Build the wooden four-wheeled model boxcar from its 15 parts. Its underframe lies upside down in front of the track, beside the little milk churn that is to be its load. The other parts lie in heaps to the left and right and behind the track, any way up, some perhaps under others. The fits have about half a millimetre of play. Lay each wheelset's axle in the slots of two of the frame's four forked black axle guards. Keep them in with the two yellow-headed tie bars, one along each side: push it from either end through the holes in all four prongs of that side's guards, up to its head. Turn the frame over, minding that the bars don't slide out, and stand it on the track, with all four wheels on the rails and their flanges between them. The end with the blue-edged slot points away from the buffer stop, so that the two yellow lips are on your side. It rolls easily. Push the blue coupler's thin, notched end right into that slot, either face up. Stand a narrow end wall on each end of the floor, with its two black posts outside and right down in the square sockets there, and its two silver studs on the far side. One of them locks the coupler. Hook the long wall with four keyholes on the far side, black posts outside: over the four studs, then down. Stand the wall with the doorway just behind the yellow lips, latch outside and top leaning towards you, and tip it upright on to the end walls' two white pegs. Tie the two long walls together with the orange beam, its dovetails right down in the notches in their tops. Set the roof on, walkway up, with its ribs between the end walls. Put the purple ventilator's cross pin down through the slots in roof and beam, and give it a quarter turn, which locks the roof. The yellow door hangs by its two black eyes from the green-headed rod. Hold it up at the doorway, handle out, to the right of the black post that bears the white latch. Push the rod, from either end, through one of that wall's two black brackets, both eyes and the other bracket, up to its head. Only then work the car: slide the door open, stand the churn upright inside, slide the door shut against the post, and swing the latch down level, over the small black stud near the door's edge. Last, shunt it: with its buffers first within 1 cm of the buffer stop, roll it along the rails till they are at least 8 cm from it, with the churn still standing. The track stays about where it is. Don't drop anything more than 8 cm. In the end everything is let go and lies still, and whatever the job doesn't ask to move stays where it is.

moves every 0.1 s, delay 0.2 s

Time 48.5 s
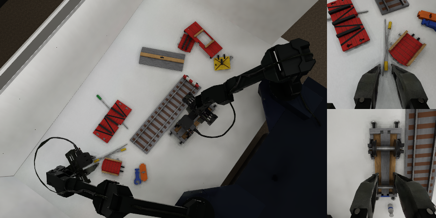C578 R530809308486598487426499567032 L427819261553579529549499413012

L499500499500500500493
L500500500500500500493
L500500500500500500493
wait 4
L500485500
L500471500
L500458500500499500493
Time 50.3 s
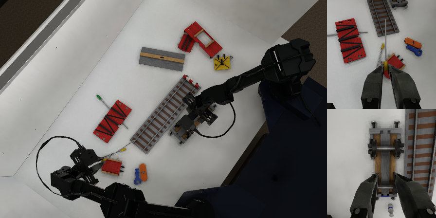C578 R530809308486598487426499567032 L442802261556577530558489419008

L541503501497494498493
L540504502497494498493
L540506503497495497493
L541508504497495497493
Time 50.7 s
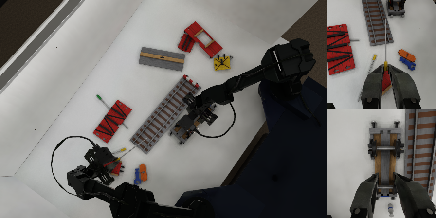C578 R530809308486598487426499567032 L456803262557576531562485423008

L541509504497495497493
L541510505497494497493
L538511506496494496493
L534511507497495497493
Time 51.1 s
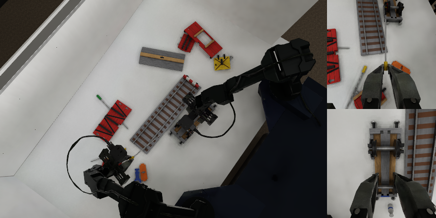C578 R530809308486598487426499567032 L469805264557575532566481427008

L527509505497496497493
L521508505498496498493
L517508506498497498493
L514507506498497498493
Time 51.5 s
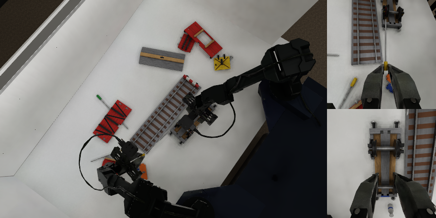C578 R530809308486598487426499567032 L478809267558575533569477431008

L513506505498498498493
L512507503498498498493
L512507503498499498493
L512507503498499498493
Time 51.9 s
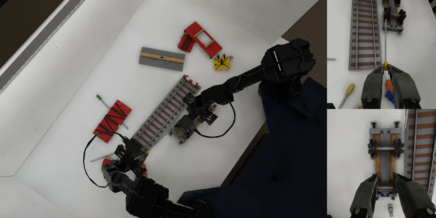C578 R530809308486598487426499567032 L481810270557575533570476433008

L512507502498499497493
L512507501498498497493
L509506499498498497493
L507505498
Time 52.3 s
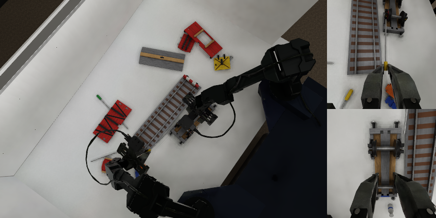C578 R530809308486598487426499567032 L483811271557575534571476433008

L506504497
L506504496
L506504496
L506504496
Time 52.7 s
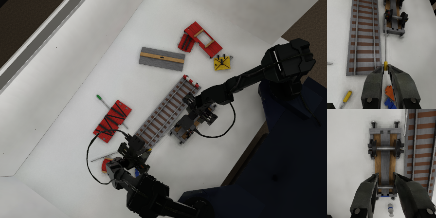C578 R530809308486598487426499567032 L483811272558574534571475434008

L504503497
L503502498
L502501499
hold
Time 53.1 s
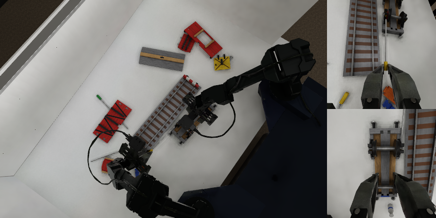C578 R530809308486598487426499567032 L484812271559574533571473435008

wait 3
R499508499
R499514499
R499517499
R500515499
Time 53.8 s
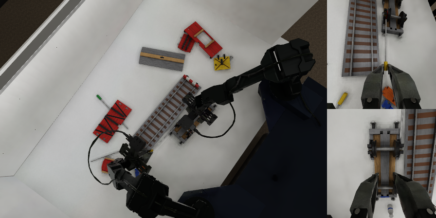C578 R530810307486598487426498567032 L485812271559574533571473435008

R500514498
R500510498
R500510498
R500510497
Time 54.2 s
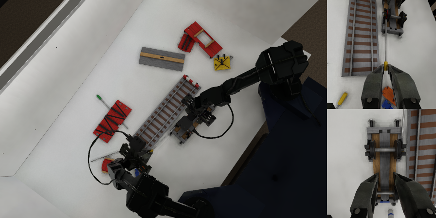C578 R529814307486598487426498567032 L485812271559574533571473435008

R500509497
R500509497
R500510496
R499509496
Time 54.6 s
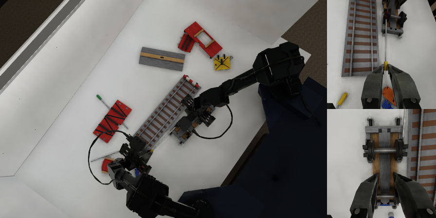C578 R529816307486598487426498568032 L485812271559574533571473435008

R500506496
R501504497
R501503497
R501503497
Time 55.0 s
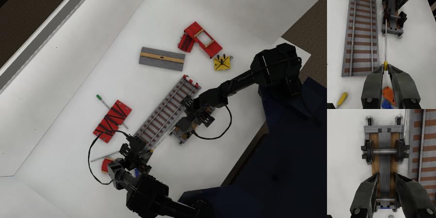C578 R529818307486598487426498568032 L485812271559574533571473435008

R501502498
hold
hold
hold
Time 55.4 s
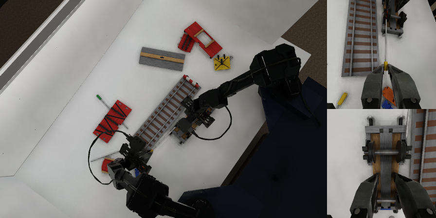C578 R529819306486598487426499567032 L485812271559574533571473435008

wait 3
R500500500500500500469
R500500500500500500469
R500500500500500500478
R500500500500500500478
R500500500500500500478
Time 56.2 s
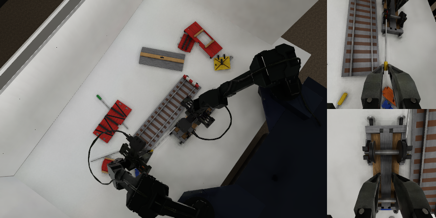C578 R529819306486598487426499567024 L485812271559574533571473435008

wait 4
L501500502
L503501503501499500493
L505501504502498499493
L505501505502497498493
L503500504
L502500502
hold
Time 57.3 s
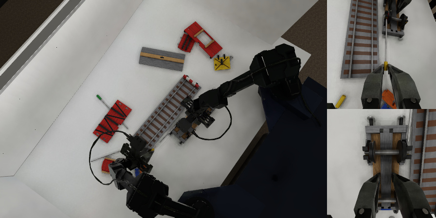C578 R529819306486598487426499567024 L486812272559573536573472437008

hold
hold
hold
L501500501
L501500502
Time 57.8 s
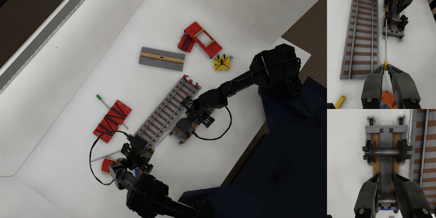C578 R529819306486598487426499567024 L486812272559572536573473437008

L502500503
L502499503
L501499502
L502499502
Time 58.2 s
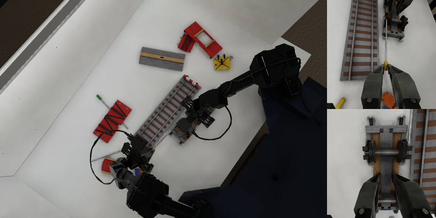C578 R529819306486598487426499567024 L487812273559572536572473436008

L502499502
L502499503
L502499503
L503499503
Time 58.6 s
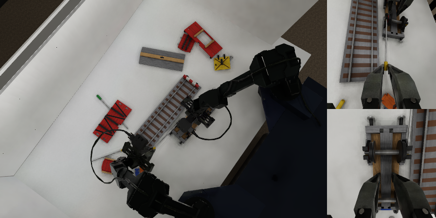C578 R529819306486598487426499567024 L487812274559572536572473436008

L502499502
L502499501
hold
hold
